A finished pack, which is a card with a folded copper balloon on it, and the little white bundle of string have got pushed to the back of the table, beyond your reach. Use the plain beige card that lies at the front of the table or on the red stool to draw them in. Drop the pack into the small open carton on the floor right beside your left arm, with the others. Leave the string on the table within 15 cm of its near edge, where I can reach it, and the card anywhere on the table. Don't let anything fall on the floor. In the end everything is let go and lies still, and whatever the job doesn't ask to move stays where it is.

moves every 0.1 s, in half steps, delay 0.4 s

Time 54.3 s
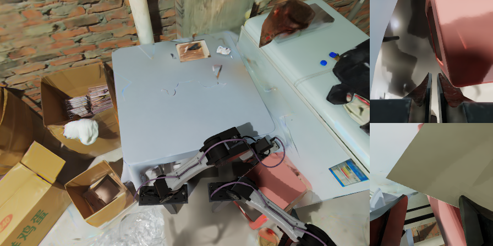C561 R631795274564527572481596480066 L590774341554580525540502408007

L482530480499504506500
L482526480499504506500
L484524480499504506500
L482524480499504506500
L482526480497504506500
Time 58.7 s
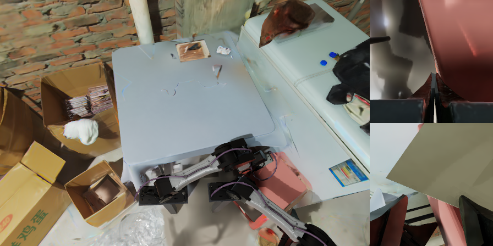C561 R631795274564527572481596480066 L591803336554581524536504407000

L506508497
L504508496
L503504494
L503502494
L501502494
L501500494
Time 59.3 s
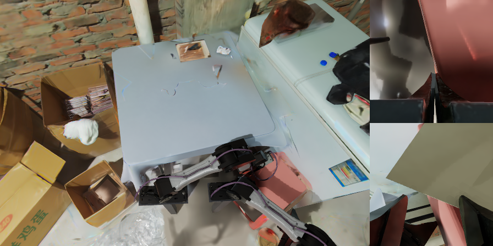C561 R631795274564527572481596480066 L592803336554581525538503408000

L501500494
L500500496
L500502496
L500502496
L500500496
L500500496
L500500496
L500500496
L500500496
L503500492
L505500489
L505500489
L505500489
L505500489
L505500489
L505502489
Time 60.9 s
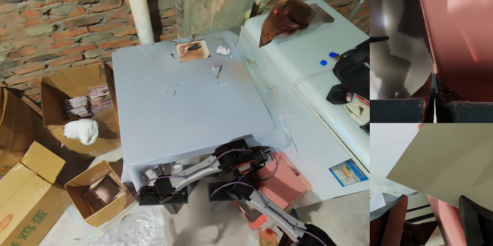C561 R631795274564527572481596480066 L592804336553581525540503408000

L505500491
L505500491
L505500491
L503500492
L505500491
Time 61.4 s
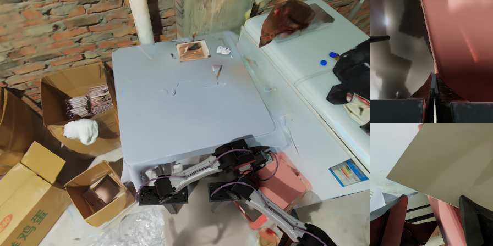C561 R631795274564527572481596480066 L592804336553581526540503408000

L503500492
L503500492
L503500492
L503500494
L503500492
L503500492
L503500494
L498502500
L495502507
L489506513
L484510520
L482518522
L480526524
L486526520
L494518519
L502506518
L506500516506500497500
